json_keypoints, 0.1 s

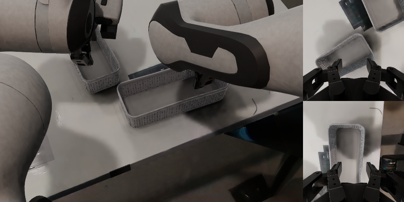R 646 -201 124, 4 1 -100, -99 -9 -4, 50. L 770 -10 125, 19 -10 -98, -90 37 -22, 50. Camera 144 43 859, 52 -16 -84, -29 -96 0
{"right": {"points": [641.6, -201.5, 244.1, 681.2, -197.3, 125.6, 611.7, -203.8, 122.7]}, "left": {"points": [746.7, 2.0, 242.5, 738.4, 3.1, 117.9, 801.3, -22.9, 132.9]}}

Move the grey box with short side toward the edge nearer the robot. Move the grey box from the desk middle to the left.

{"right": {"points": [627.9, -186.6, 247.9, 668.4, -183.3, 129.7, 598.7, -188.1, 126.4]}, "left": {"points": [751.8, 10.2, 240.4, 759.0, 24.5, 116.4, 809.2, -21.2, 133.8]}}
